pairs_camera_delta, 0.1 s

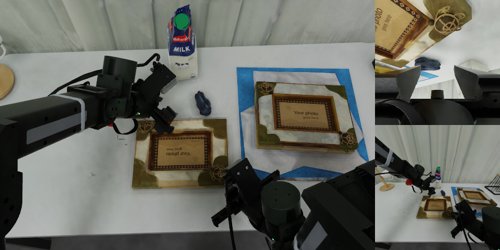R 84 118 671, -49 -39 78, -82 50 -27, 3. L -52 -42 728, 52 -1 85, -65 -66 39, 57. Camera 702, -2 -44 -90

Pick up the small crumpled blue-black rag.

R: position x=+0 y=+5 z=-3 rotation rx=+2.0 ry=+0.0 rz=-1.2 grip=-3 | L: position x=+5 y=-8 z=+6 rotation rx=+0.4 ry=-0.2 rz=+2.3 grip=-4
